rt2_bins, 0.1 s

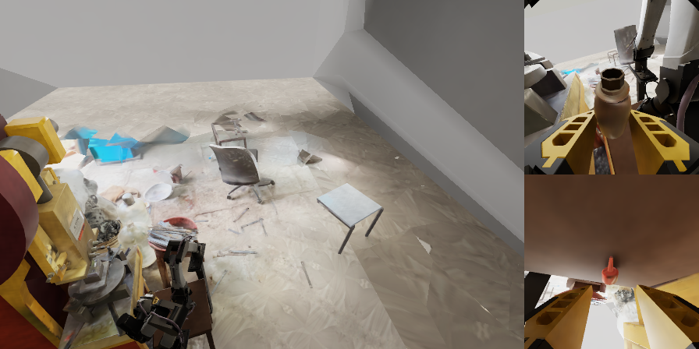R 80 -73 599, 34 -37 -87, 72 69 -1, 55. L 159 68 828, -1 -99 -16, -98 5 -20, 39. Camera -389 788 2108, -3 -82 -58, -100 3 0

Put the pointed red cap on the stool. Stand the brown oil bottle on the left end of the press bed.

0 128 125 124 129 130 123 103 128 128 128 128 128 128 158
